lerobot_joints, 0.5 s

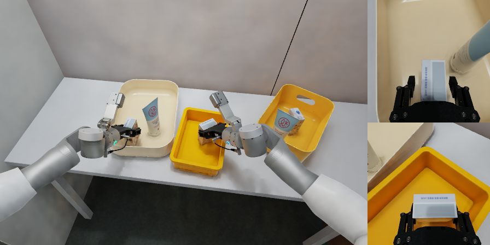R joints 65 35 -72 -82 79 39 -16, 622 -47 77, 64 42 -64, 55 -83 0, 55. L joints -71 55 82 -93 -101 29 33, 600 244 77, 75 -12 -66, -15 -99 1, 58. Camera 69 1 762, 64 5 -76, 8 -100 0
{"right_j1.pos": 65.3, "right_j2.pos": 34.7, "right_j3.pos": -72.1, "right_j4.pos": -82.5, "right_j5.pos": 79.3, "right_j6.pos": 39.1, "right_j7.pos": -16.3, "right_grip.pos": 76, "left_j1.pos": -71.0, "left_j2.pos": 54.9, "left_j3.pos": 82.2, "left_j4.pos": -93.3, "left_j5.pos": -101.4, "left_j6.pos": 28.5, "left_j7.pos": 33.1, "left_grip.pos": 80}

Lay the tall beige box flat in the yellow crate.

{"right_j1.pos": 67.2, "right_j2.pos": 34.9, "right_j3.pos": -70.6, "right_j4.pos": -83.7, "right_j5.pos": 81.3, "right_j6.pos": 42.0, "right_j7.pos": -17.6, "right_grip.pos": 67, "left_j1.pos": -73.3, "left_j2.pos": 60.9, "left_j3.pos": 80.0, "left_j4.pos": -102.0, "left_j5.pos": -106.3, "left_j6.pos": 31.4, "left_j7.pos": 37.6, "left_grip.pos": 81}
